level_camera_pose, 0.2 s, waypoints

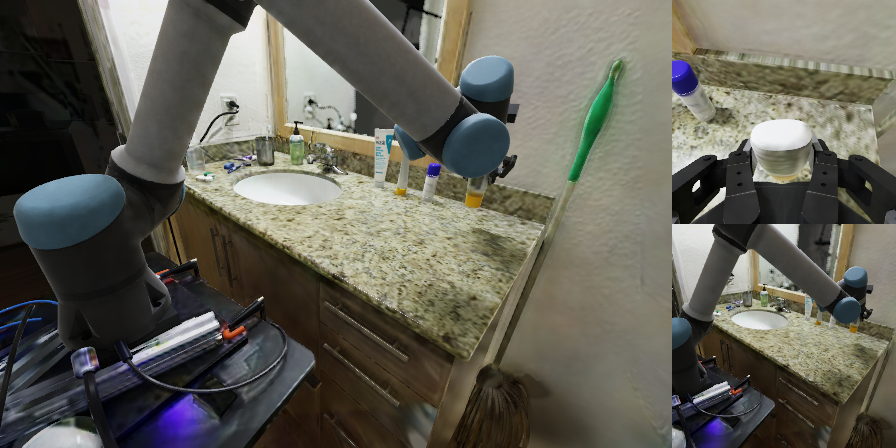R 352 195 662, 40 72 57, 82 -1 -57, 42. Camera 328, 1 45 89, 100 -2 0
R588549415540572557582499443042

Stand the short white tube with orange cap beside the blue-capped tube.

R587550435528571565592500461002
